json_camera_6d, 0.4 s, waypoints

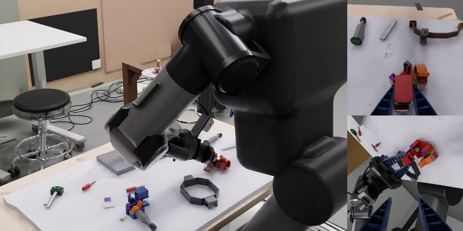R 205 9 1523, -54 75 -39, 75 63 18, 38. L 116 133 1497, 55 23 80, 77 24 -60, 22. Camera 768, 0 -92 -40
{"right": {"position": [0.205, 0.009, 1.523], "rotation": [-0.387, 0.199, 0.901, 0.751, 0.635, 0.182], "gripper": 0.038}, "left": {"position": [0.116, 0.133, 1.497], "rotation": [0.331, -0.942, 0.046, 0.767, 0.241, -0.595], "gripper": 0.022}}

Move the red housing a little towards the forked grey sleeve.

{"right": {"position": [0.205, 0.009, 1.523], "rotation": [-0.386, 0.199, 0.901, 0.751, 0.635, 0.182], "gripper": 0.039}, "left": {"position": [0.100, 0.109, 1.493], "rotation": [0.287, -0.955, 0.074, 0.845, 0.216, -0.489], "gripper": 0.000}}
